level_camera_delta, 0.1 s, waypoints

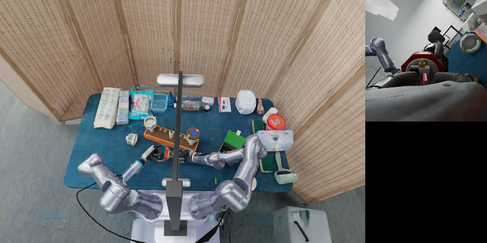R -32 1199 507, -98 -15 10, -6 78 63, 26, tips -11 99 118, -23 128 134, -28 82 85, -45 82 78, -63 85 72. L -70 1192 498, 99 -10 -8, 10 12 99, 73, tips -2 79 136, 12 145 149, 16 84 79, 34 89 74, 51 88 66. Camera 1331, 2 85 52, 100 -3 0

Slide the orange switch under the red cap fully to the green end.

R501501496500499500474t503504491i500491498m500500500l500500500 L500500500500500500454t500500500i500500500
